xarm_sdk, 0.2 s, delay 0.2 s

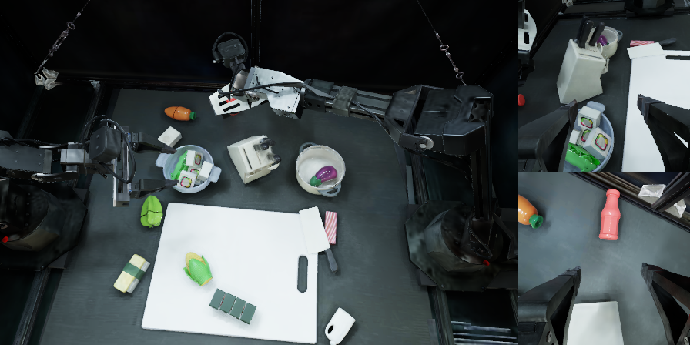R 302 31 103, 46 22 -86, 46 -89 2, 60. L 87 148 176, 20 -92 -33, -98 -19 -8, 60. Camera -218 -26 787, 44 0 -90, 4 -100 2
right.set_servo_cartesian([302.2, 30.9, 102.9, 178.7, -30.7, 28.1])
right.set_gripper_position(850)
left.set_servo_cartesian([86.9, 147.5, 175.7, -166.6, -70.0, -92.0])
left.set_gripper_position(850)

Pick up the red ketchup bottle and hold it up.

right.set_servo_cartesian([327.3, 40.8, 83.4, 179.9, -33.7, 27.2])
left.set_servo_cartesian([86.9, 147.5, 175.8, -166.4, -70.1, -92.1])
